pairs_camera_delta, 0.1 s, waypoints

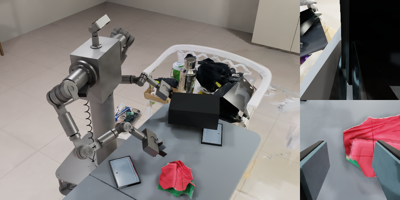R 76 295 1831, 71 53 46, 9 58 -81, 45. L 179 -10 2300, 79 57 24, -16 56 -81, 4. Camera 1406, 0 -83 -56

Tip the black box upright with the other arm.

R: position x=-16 y=-34 z=+39 rotation rx=+0.5 ry=-3.8 rz=-5.1 grip=+1 | L: position x=-76 y=+11 z=-9 rotation rx=+0.0 ry=-14.3 rz=-9.9 grip=-4
